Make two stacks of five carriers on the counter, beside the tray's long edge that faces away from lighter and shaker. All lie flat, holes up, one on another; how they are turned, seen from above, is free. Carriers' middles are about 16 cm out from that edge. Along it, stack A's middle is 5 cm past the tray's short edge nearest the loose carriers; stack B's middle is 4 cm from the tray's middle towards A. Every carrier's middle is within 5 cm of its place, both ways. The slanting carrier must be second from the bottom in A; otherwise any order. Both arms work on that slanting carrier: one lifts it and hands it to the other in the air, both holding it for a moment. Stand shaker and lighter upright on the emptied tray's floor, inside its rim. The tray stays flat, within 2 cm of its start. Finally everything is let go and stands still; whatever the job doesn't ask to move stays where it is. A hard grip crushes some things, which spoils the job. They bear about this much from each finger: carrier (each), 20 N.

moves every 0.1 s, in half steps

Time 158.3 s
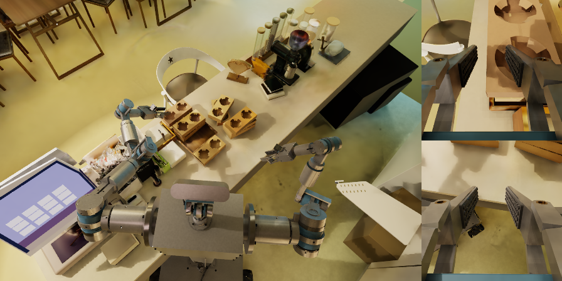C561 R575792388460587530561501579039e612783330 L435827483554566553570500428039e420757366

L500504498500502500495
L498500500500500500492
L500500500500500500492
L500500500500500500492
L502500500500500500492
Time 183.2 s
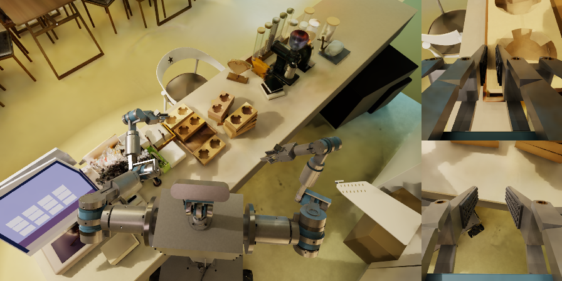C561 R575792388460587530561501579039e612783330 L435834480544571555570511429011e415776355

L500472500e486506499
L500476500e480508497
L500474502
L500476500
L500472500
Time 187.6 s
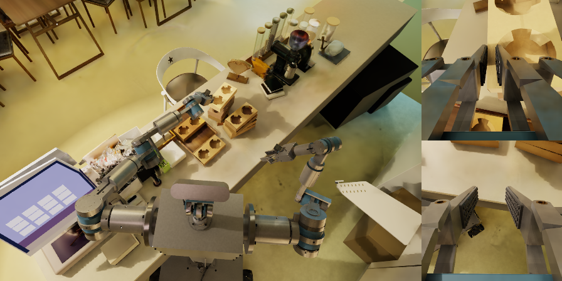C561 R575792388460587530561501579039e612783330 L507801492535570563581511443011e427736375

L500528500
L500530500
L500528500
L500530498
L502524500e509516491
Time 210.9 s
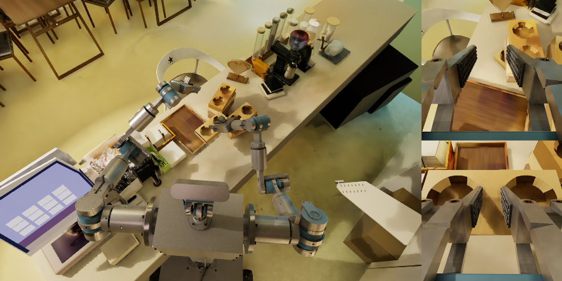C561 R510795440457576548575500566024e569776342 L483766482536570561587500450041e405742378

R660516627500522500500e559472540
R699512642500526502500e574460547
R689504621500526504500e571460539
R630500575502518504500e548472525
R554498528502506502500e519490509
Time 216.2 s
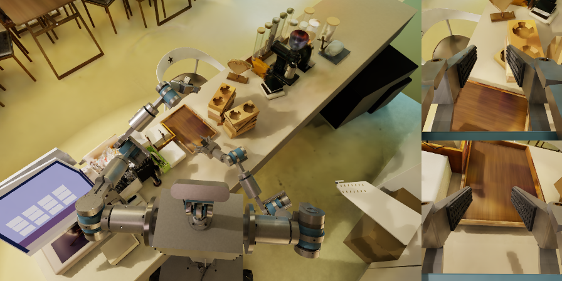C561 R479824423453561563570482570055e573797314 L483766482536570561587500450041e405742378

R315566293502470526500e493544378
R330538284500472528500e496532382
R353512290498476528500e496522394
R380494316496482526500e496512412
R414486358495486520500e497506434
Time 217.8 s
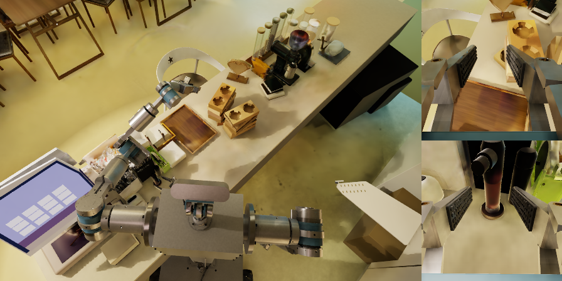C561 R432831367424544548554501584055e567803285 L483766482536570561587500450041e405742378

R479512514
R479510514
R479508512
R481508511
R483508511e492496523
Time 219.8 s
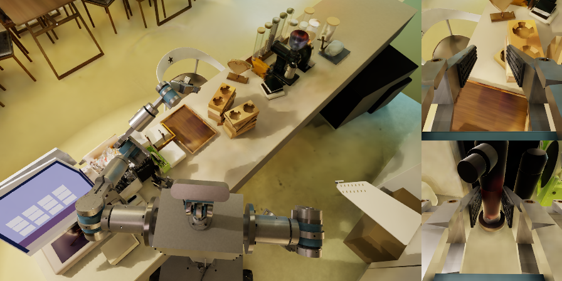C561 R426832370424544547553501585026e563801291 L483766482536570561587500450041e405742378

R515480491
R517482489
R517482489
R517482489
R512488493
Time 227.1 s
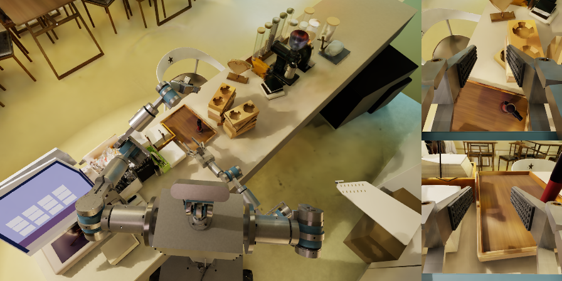C561 R467826424441527576578497562053e576802302 L483766482536570561587500450041e405742378

R337488275522466523500e508520417
R351476268518464525500e509514425
R387472300510468521500e506508443
R432478369503480516500e508504467
R476494450502492506500e503502486
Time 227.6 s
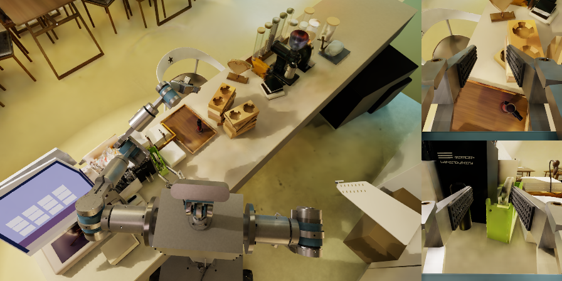C561 R438821379421507561561501579053e578805287 L483766482536570561587500450041e405742378

R495500492
hold
hold
hold
hold
R506508504498500498515
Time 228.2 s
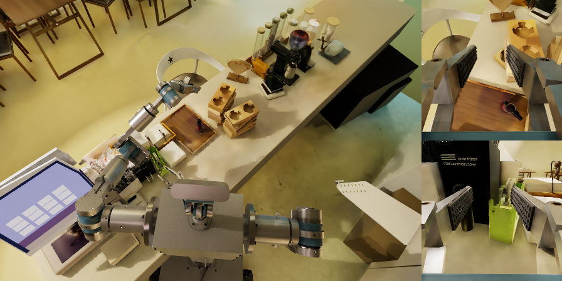C561 R438821378420506560560501580055e578805287 L483766482536570561587500450041e405742378

R515518509496502494515
R517522513496504494510
R517520513496504494500
R517522511496502494500
R515518511496502496500
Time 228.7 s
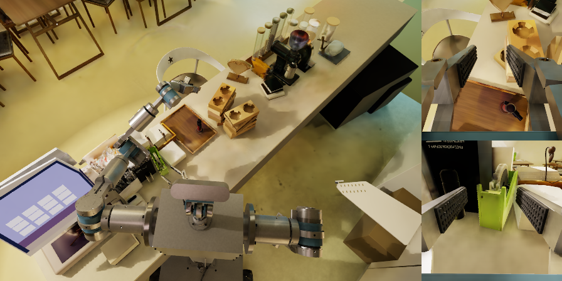C561 R442827381423513562562501578067e579805287 L483766482536570561587500450041e405742378

R499512512
R483506515
R477504518
R477502518
R477502518
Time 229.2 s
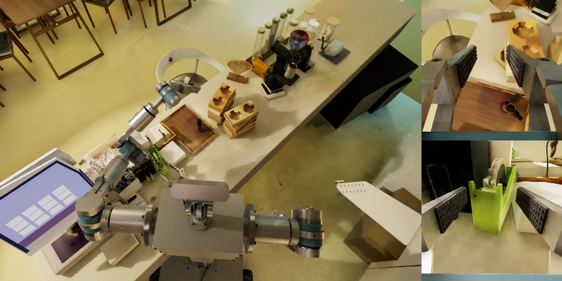C561 R438829386423514562563501578067e575804290 L483766482536570561587500450041e405742378

R477502518
R477502518
R481502515
R493500513
R503500512
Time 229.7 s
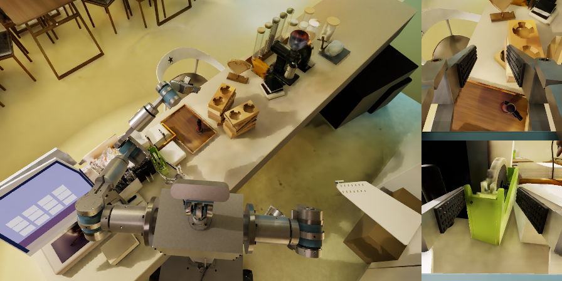C561 R434829389423514562563501578067e571803295 L483766482536570561587500450041e405742378

R507500512
R509500511
R509500511
R507500512
R507500512
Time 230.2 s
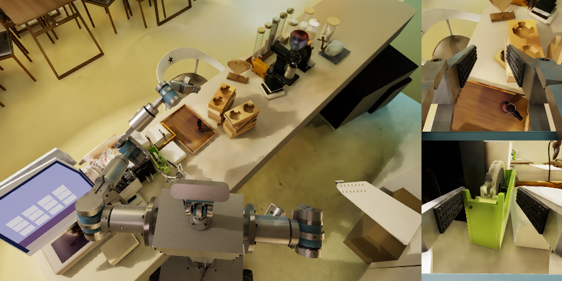C561 R435828392423513562562501578067e573803297 L483766482536570561587500450041e405742378

R509500511
R509500513
R509500511
R508500497
R505500484
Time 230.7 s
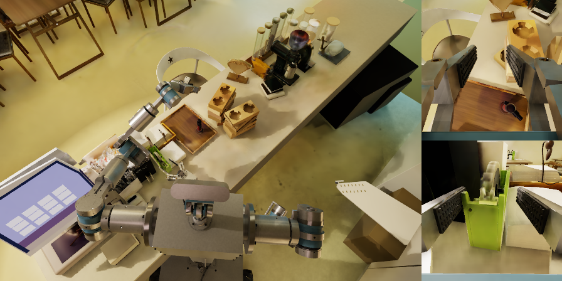C561 R438829393423513562563501578068e575803299 L483766482536570561587500450041e405742378

R503500488
R507498491
R511496489
R513496489
R511496489
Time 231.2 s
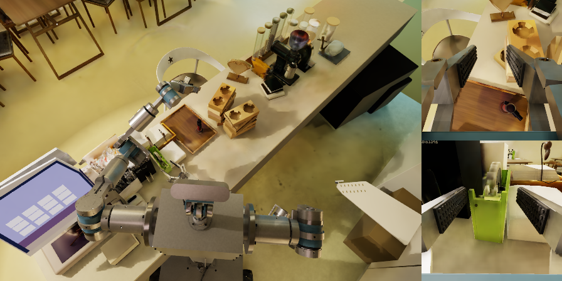C561 R440828390423514562563501578068e577804296 L483766482536570561587500450041e405742378

R511498491
R509498491
R508498493
R508498493
R508498493
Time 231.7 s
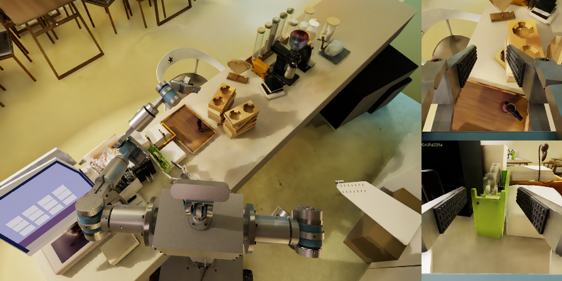C561 R442827388423514562563501578068e580804294 L483766482536570561587500450041e405742378

R506498496
R506498496
R506498496
R504498496
R504500496
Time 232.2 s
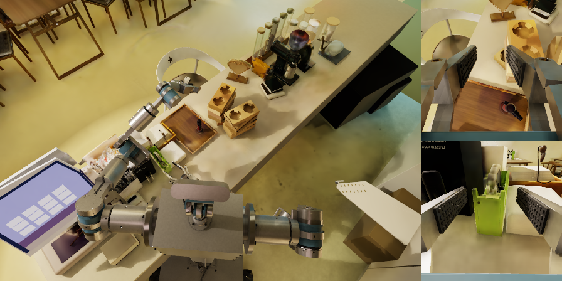C561 R443826387423514562563501578068e581805293 L483766482536570561587500450041e405742378

R504500496
R504500498
R504498498
R504498498
R504500496
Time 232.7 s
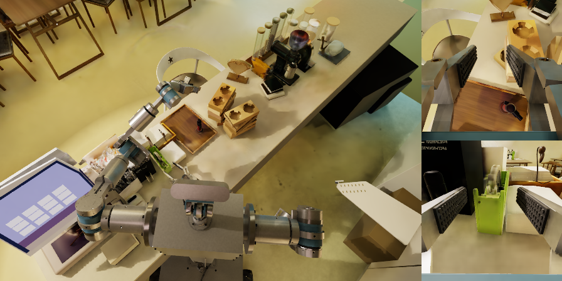C561 R444826387423514562563501578068e582805292 L483766482536570561587500450041e405742378

R504500498
R504498498
R504498498
R504500496
R504500498
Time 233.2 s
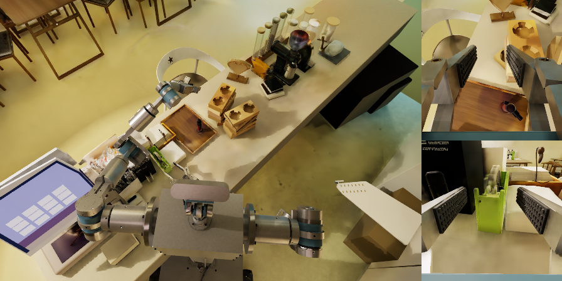C561 R445826386423514562563501578068e583805291 L483766482536570561587500450041e405742378

hold
hold
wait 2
R490504507500502500500
R483510513
R477510514500504500500
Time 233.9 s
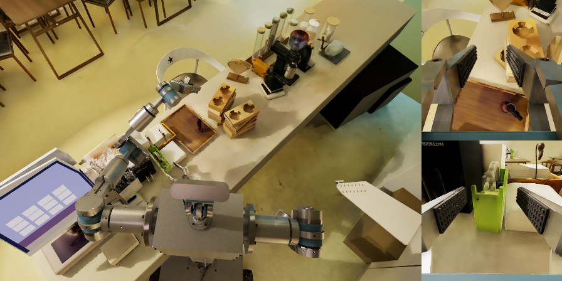C561 R444827388424514563564501577068e580805291 L483766482536570561587500450041e405742378

R477508516e461496493
R477508514500504500500
R479510516
R477506514500504502500
R487504509
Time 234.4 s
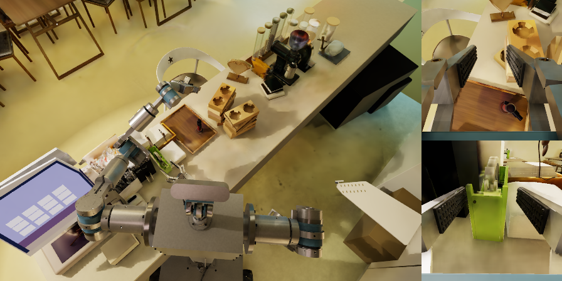C561 R439830392426514566567501575068e571803291 L483766482536570561587500450041e405742378

R494500502500500500492
R498498500500500500492
R500500500500500500484
R500500500500500500484
R500500500500500500484
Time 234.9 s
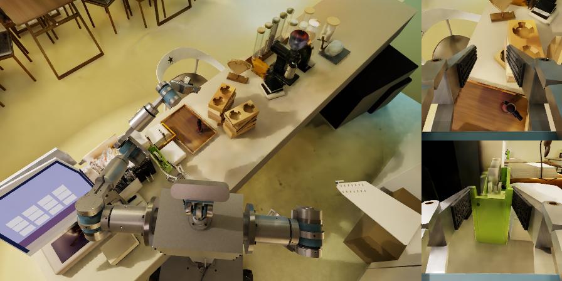C561 R438829392426514566567501575049e570803291 L483766482536570561587500450041e405742378

R500500498500500500487
R500500500500500500492
R500500502500500500492
R496500504500500500492
R492500507
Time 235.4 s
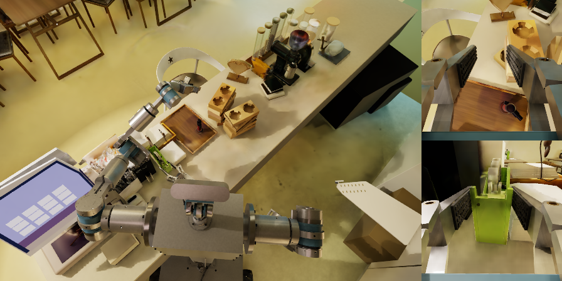C561 R437829392426513566567501575049e570803291 L483766482536570561587500450041e405742378

R493500509
R493500509
R496500506500500500514
R498500502500500500514
R500502500500500500511
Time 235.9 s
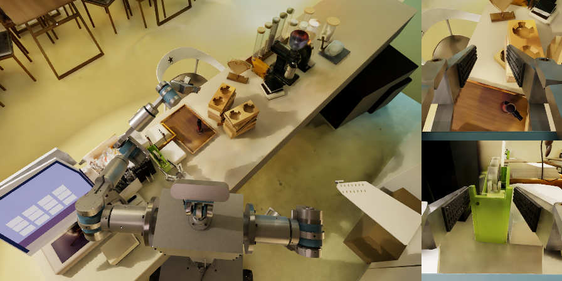C561 R436830393426514566567501575060e568803292 L483766482536570561587500450041e405742378

hold
hold
hold
hold
R508496493
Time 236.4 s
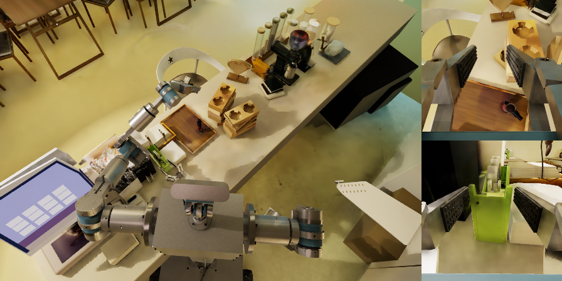C561 R436830393426514566567501575061e569803292 L483766482536570561587500450041e405742378

R513494487
R515496485
R515498487
R513496489
R513496491
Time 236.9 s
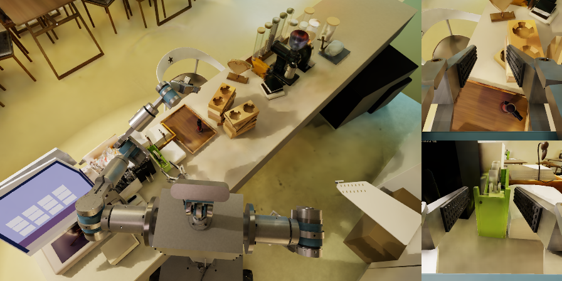C561 R440828390426514566567501575061e572804289 L483766482536570561587500450041e405742378

R510496493
R508498493
R507498491
R507498491
R508498493
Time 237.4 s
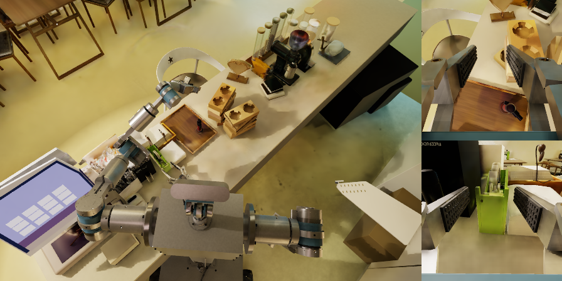C561 R442827388426514566567501575061e574804287 L483766482536570561587500450041e405742378

R508498495
R508498495
R506498496
R504498496
R504500496
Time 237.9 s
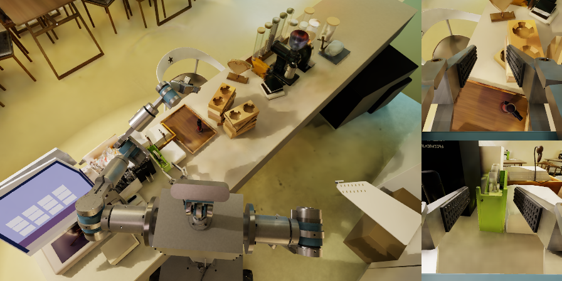C561 R443826387426514566567501575061e576805285 L483766482536570561587500450041e405742378

R504500496
R504500498
R504498498
R504498496
R504500496
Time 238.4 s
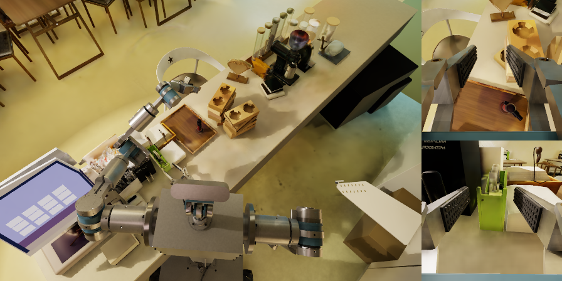C561 R444826386426514566567501575061e577805284 L483766482536570561587500450041e405742378

R504500498
R504498498
R504498496
R504500496
R504500498
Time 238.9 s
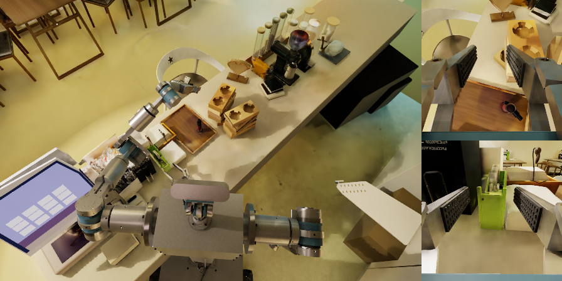C561 R445826385426514566567501575061e578805283 L483766482536570561587500450041e405742378

hold
hold
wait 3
R501492482500498500500e509502489
R504476442498494498500e526502468
R508464413496490494500e537502451
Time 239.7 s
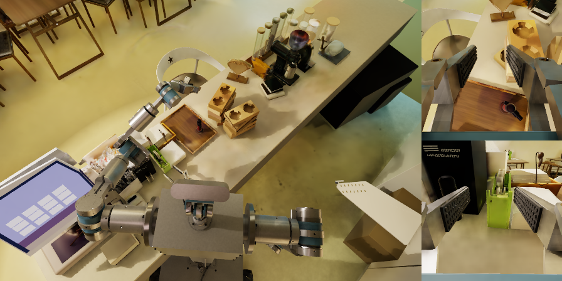C561 R446822378424515564564500577061e580805280 L483766482536570561587500450041e405742378

R509470425496492494500e531500460
R506488466e515500483
R504500494
hold
hold
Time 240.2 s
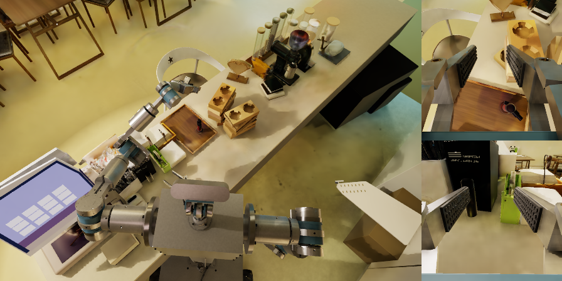C561 R446819370423517561562501578061e583805277 L483766482536570561587500450041e405742378

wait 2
R472508498498496500500e487500521
R415528492496486496500e454498559
R379536487495480490500e430492585
R401524489495484492500e441490570
R456506495500494496500e472494532
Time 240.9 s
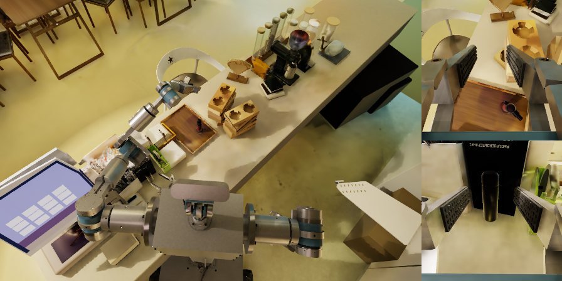C561 R427825369418523552554501584061e573804289 L483766482536570561587500450041e405742378

R490500499
hold
hold
hold
R490502507500498500495
R481506511500498500495
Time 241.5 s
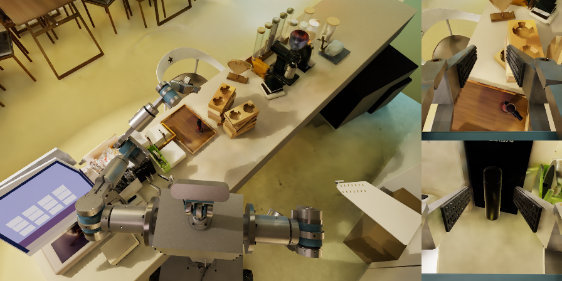C561 R425827369418524551553500585059e572804291 L483766482536570561587500450041e405742378

R479504512500500500492
R479504512500500500495
R477506514
R475504514
R475504514
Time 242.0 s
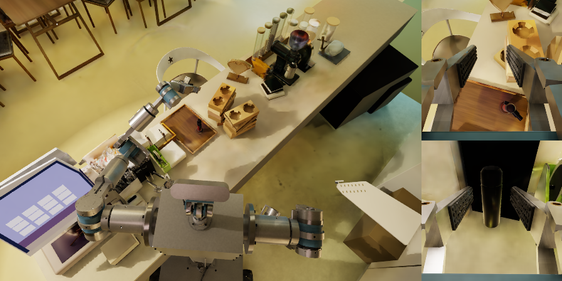C561 R420828372418524551553501585053e567802295 L483766482536570561587500450041e405742378

R477504514
R483502509
R492500505500500500495
R498500500500500500495
R500500500500500500489
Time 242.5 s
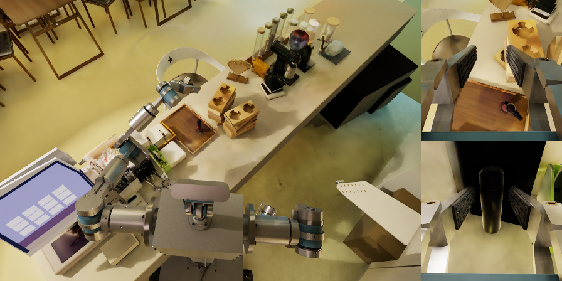C561 R417829374418524551553500585046e563801297 L483766482536570561587500450041e405742378

R500500500500500500489
R500500500500500500489
R498500500500500500489
R500500500500500500489
R500500500498500500489
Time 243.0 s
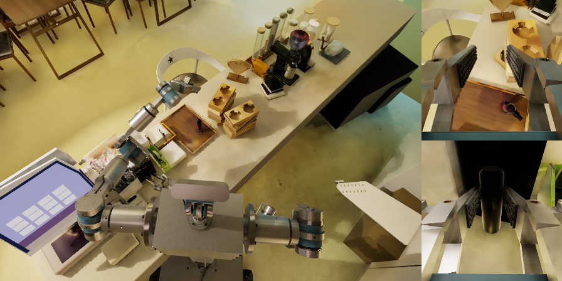C561 R417829374418524551553501585031e563801297 L483766482536570561587500450041e405742378

R500500500500500500495
R500498500500500500495e495500490
R502492498500500500495
R504486498498502502505
R508478495
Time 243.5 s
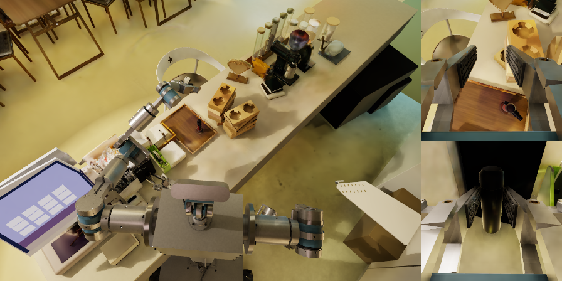C561 R417827374418524551553501585031e563801295 L483766482536570561587500450041e405742378

R510474495
R510474493
R512476493
R510476493
R510476495
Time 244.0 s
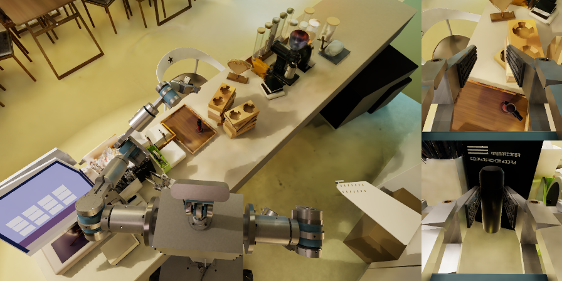C561 R419820372418524551553501585031e565802292 L483766482536570561587500450041e405742378

R510474493
R510474493
R510474493
R510476493
R506486496
